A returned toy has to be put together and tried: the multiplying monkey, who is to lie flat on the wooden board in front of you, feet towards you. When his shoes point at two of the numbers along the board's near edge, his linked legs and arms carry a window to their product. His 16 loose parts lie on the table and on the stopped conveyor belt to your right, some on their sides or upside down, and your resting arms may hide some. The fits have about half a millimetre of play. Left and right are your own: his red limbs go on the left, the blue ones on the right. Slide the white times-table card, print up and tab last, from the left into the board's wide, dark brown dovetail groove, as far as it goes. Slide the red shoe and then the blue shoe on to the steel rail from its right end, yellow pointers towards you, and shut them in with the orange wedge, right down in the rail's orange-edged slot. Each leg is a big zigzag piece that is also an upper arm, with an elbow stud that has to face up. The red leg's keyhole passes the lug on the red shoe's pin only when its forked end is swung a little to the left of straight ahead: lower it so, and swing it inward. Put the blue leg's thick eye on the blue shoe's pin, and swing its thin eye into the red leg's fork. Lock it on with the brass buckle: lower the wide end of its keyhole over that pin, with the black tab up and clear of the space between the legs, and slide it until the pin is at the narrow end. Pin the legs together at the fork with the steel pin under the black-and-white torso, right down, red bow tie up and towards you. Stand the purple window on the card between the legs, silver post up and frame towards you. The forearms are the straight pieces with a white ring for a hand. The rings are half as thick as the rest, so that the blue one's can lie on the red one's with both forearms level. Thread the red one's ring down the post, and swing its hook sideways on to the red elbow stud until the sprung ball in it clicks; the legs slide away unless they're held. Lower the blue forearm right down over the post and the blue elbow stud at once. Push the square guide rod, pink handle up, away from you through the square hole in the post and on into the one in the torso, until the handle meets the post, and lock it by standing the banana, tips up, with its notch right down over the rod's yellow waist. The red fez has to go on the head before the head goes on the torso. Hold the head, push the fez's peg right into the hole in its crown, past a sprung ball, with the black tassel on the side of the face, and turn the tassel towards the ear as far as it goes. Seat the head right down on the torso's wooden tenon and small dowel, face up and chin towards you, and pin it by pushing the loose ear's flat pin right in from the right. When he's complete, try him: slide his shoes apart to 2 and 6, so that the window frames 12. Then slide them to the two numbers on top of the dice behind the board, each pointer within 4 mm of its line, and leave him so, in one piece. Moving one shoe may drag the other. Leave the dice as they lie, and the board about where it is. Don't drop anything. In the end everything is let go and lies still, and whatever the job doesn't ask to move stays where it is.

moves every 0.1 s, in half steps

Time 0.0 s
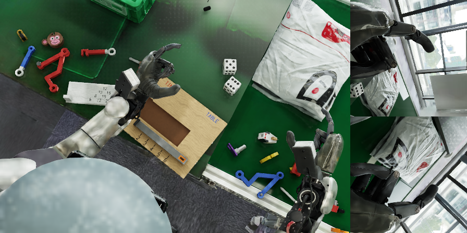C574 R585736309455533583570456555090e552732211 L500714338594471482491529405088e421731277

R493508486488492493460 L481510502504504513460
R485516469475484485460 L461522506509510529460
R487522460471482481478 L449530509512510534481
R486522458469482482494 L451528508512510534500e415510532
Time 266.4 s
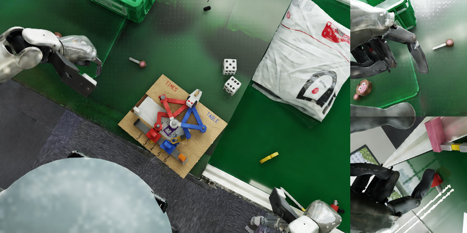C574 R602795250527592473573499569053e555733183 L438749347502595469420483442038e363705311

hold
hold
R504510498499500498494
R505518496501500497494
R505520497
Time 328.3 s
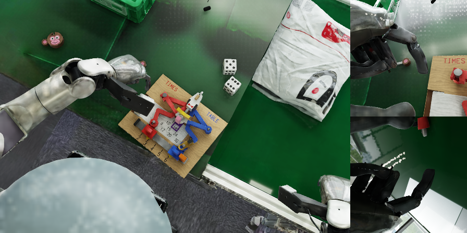C574 R606779265522596485527509596052e586709189 L473758339513596476429492430037e390724302

R528532489498502487500 L451492513500504504500
R542540486499504480500 L438486514495508504500
R549546483498506479500 L427484524498508505500
R528532489498504487500 L451488517
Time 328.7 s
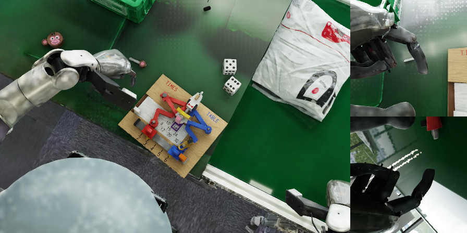C574 R615785262534593484531505595053e584711191 L461755341509596474426489434037e382721305

R527532491498502487500 L452488515497504504500
R541538489499504480500 L438484514495508503500
R545542487499506480500 L429484523498506505500e443460521
R529530495498502487500 L451488517e459468516
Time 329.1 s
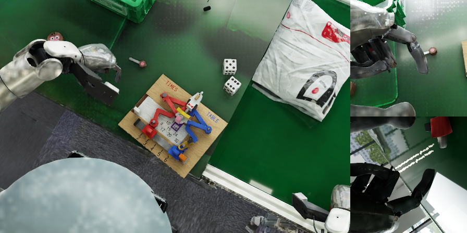C574 R624792260545587482534502594053e581715195 L450752344506596471423486437037e373716307

R507514501 L458490514500504504500
R498502505 L462490509499506503500
R496502502 L464490513
R496502502 L469494510499502503500
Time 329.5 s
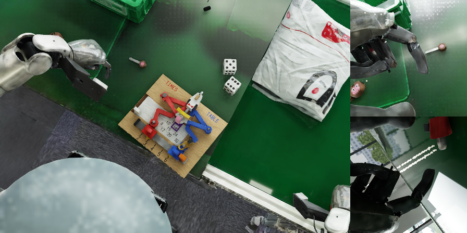C574 R625793260546587482534502594053e580715197 L444750345503595470422484440037e368711309

R496502502 L475494508
R496502502 L479496508498502501500
L483496506
L486498507
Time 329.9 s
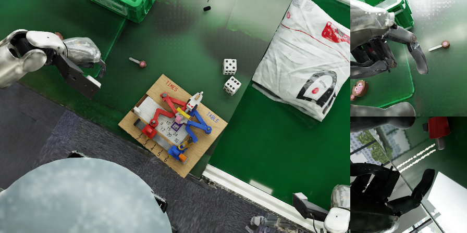C574 R624793260546587482534502594053e580715197 L440749346503595469421483442037e366709309

L487498506
L487498504499500503500
L487498504
L489498505
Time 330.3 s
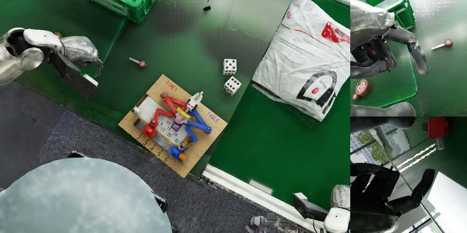C574 R624793260546587482534502594053e580715197 L438749347502595469421483442037e365708310

L493498503
L496500502
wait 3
R501512497502502499494
R503520496501502497494
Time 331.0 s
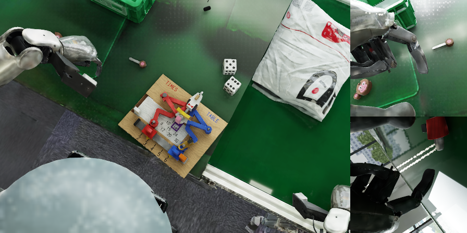C574 R625795260547587482534501594053e580716198 L438749347502595469421482442038e365708310

R502522495
R501518497
R501510502
R501508502499502498500
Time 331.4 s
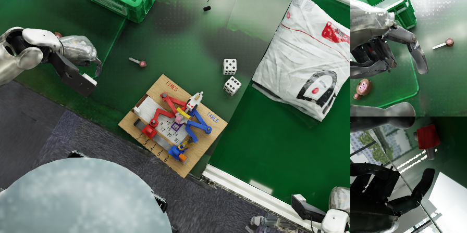C574 R625798259547586481535501594052e578718201 L438749347502595469421482442038e365708310

R503510501
R503510501
R501508502
R503508501
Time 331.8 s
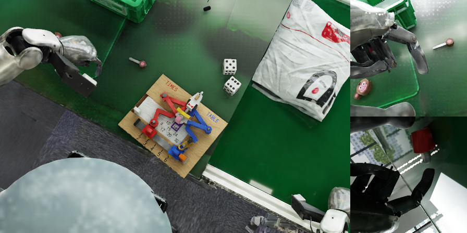C574 R625800259547586481536501593052e576719203 L438749347502595469421482442038e365708310

R501506502500500500460
R499500503500500500460
R499498503502500499469
R502498499500500500469
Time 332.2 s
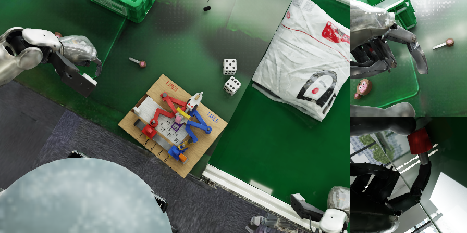C574 R625800259547586481535501594036e576719204 L438749347502595469421482442038e365708310

R503500496500500500469
R505500496
hold
hold
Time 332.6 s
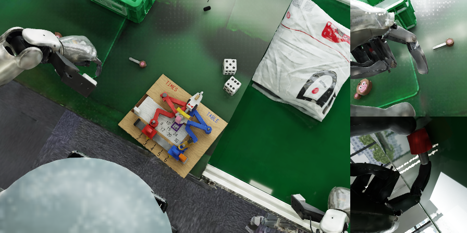C574 R625800259548586481535501594036e576719204 L438749347502595469421482442038e365708310

hold
hold
R500476500 L518496491492496488491
R498450501 L538492482483492475491
R483444506504500509490 L543494479482490473500
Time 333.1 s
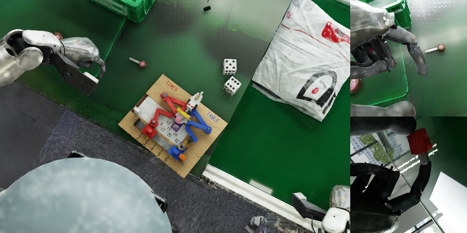C574 R624794260546587482535501594036e579716198 L442747345514592463421487439034e366711308

R462454514507500519490 L540496481483490475500
R462468514506500517490 L531496485487492482500
R457474516507500519490 L528496484487494482500
R447474523510500524490 L532494484486492480500
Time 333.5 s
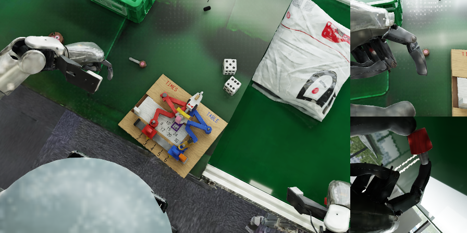C574 R615787264533594487536501593036e582713192 L448746342529584455424492436034e368715305

R447476523511498523490 L532496483487492482500
R449478523510500522490 L532496484486492480500
R442478523510500524490 L534494483485492478500
R445478524509500522490 L532494483486494480500
